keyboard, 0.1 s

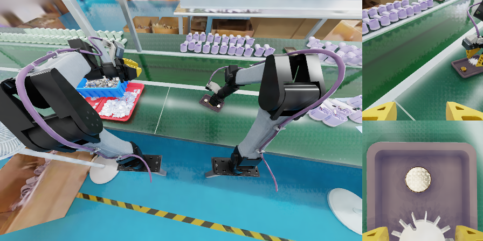R 188 532 461, -33 90 29, 58 -5 82, 46. L -207 285 446, 81 25 52, 54 1 -84, 33. Camera 573, -3 86 50, 100 3 0

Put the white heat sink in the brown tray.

R> f3 x18
